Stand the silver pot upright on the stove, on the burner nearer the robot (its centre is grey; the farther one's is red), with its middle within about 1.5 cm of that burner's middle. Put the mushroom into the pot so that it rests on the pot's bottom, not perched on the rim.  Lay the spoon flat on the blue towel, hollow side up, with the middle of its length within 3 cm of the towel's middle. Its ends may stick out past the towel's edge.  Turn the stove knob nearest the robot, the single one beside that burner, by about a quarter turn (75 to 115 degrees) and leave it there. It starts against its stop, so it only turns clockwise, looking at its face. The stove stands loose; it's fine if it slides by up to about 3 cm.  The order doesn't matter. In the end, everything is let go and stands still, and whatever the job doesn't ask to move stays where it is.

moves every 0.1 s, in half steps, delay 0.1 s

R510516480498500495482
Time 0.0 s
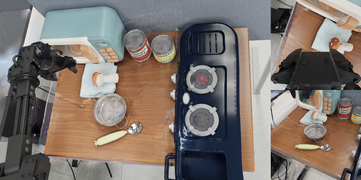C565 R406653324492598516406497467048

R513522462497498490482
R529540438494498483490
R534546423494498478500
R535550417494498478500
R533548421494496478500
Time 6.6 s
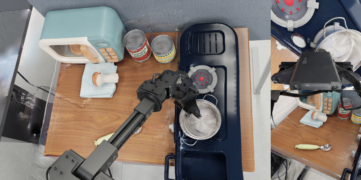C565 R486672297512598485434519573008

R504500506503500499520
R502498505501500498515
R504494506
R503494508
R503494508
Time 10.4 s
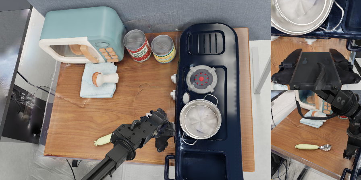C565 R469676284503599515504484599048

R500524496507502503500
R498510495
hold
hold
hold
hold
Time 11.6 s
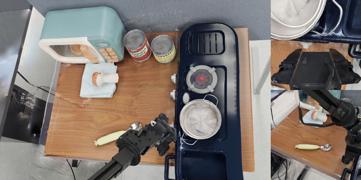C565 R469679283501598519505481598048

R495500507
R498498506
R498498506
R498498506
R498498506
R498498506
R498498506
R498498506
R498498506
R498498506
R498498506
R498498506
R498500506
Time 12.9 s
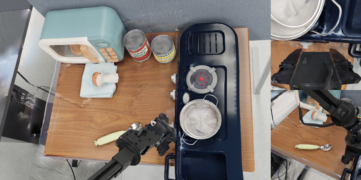C565 R469679284501598519506481598048

R498498506
hold
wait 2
R504500501
R506502500
R506500500500500500492
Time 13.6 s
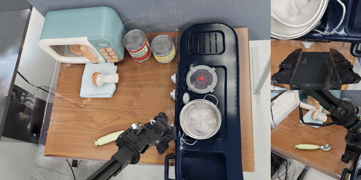C565 R469680284501598519506481598048

R504500500500500500492
R503500499500500500484
R503502499498500499484
R503502499498500499484
R501502496500500500486
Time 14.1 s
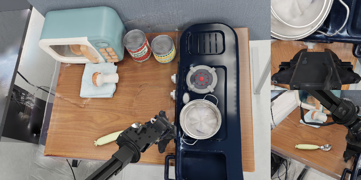C565 R469679285502598520506480598024

R500504494497500501491
R500502494
R500504494
R500504494
R498504493
R500504494497500501494
R500506494497500501494
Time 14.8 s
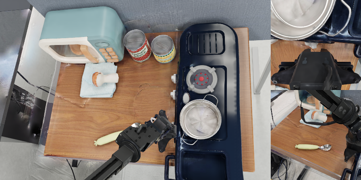C565 R469679286502598520506480598013

R500508494497500501491
R500508494497500501492
R500508494
R500508494
R500506494
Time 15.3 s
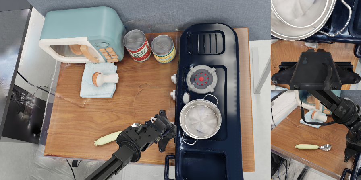C565 R469679286502598520506480598004

R500506494
R500508494
R500508494
R500506494
R500506494
R500508494
R500508494
R500508494
R498506493
R500506494
R500510494
R500514494
R500514494
R500512494
R498512493
R498512493
R498512493
R499512491
R499512491
R500512494
R498512493
R499512491
R499512491
R500512494
R498512493
R498512489497500503514
R500512485497500501506
R501512487
R501506492
R499506491
R499506491
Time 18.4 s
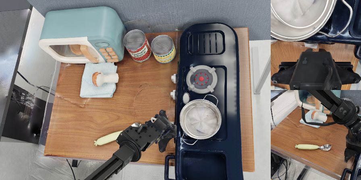C565 R469680286502598520505480598009

R497506492
R497506492
R498506493
R500506494
R498506493
R498504493
R498506493
R498506493
R498504493
R497506490
R499506487
R498508484
R498508484
R500504489
R505500493
R504500495
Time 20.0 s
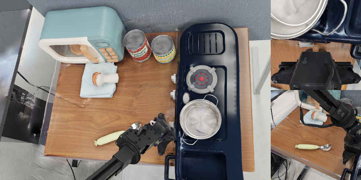C565 R468681284501598518504482598009

R504500495
R504500495
R504500495
R504500495
R501500496
R501500496
R501500496
R503500497
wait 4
R497470492
R494440489
R484420496500500500538
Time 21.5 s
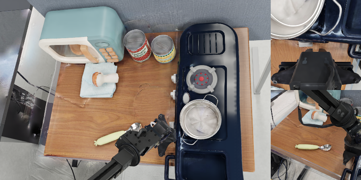C565 R468676283501598519505481598009

R476418506501500498538
R450448545501494496524
R427478581500488496506
R402496601497482497500
R390508605494480498500
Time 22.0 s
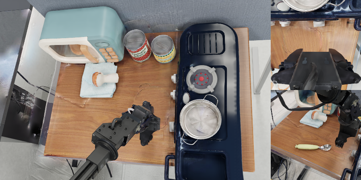C565 R458666293501598519508481598046

R385510607494480500500
R384510605492482499500
R388512600493482497500
R390514594494482498500
R414512572494486498500
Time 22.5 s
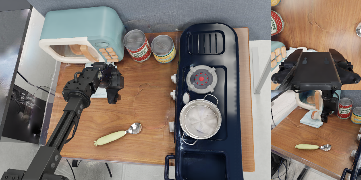C565 R434667319499599516499484599046

R434512549497490497500
R465508525497494497500
R483502506
R491500501
R495498502
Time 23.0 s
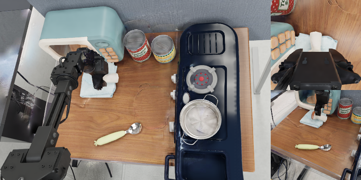C565 R427669325498599514496486599046

R495498502
R495496502
R495496502
R495498502
R496498500
R496498500
R495498502
R496498500
R496496500
R497518503
R499540504
R499552502
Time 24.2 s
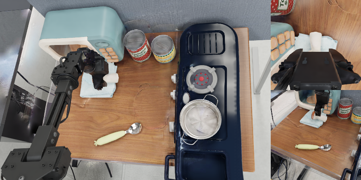C565 R427671326498599514496486599046

R499552504
R499548504
R497546501
R497528501499498497492
R498512499498498499492
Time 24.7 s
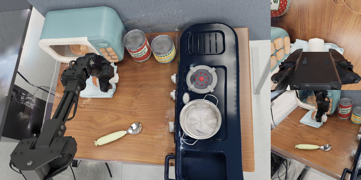C565 R427681327499599514496486599043

R496502499498498499484
R496502499499498497484
R496502499499498497484
R496502499498498499484
R498502499499498497486
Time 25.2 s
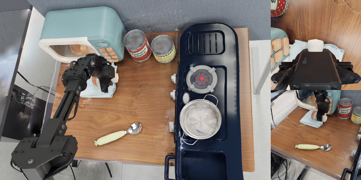C565 R427681327499599514496486599018

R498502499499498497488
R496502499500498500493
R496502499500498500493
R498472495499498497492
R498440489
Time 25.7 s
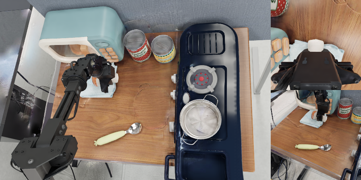C565 R427681327499599514495486599018

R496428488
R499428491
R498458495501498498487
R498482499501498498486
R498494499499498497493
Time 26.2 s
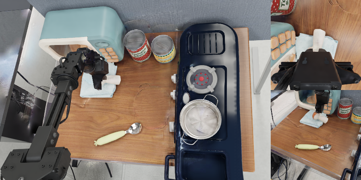C565 R427669326498599515495485599005

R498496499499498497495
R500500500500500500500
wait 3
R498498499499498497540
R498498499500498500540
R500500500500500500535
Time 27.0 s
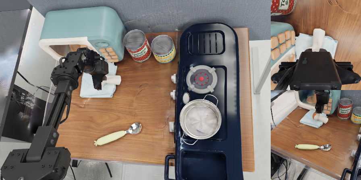C565 R427669325498599514495486599031

R499500502500500500516
R499498502500500500505
hold
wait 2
R506520502490508498500
R513542505480518496500
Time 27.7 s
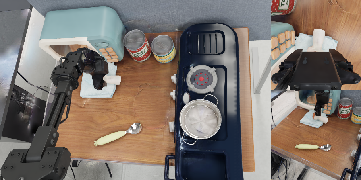C565 R427670325498599512496488599046

R512554507483516495500
R509556504489510496500
R507546503494506498500
R505538504
R506524502
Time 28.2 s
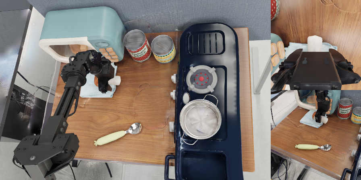C565 R428681325500600502503498600046

R506510502
R506502502
R506502502
R506502502
R506502502
R506502502
R506502502
R506502502
R506502502
R506502502
R506502502
R506502502
R504502501
R504500501
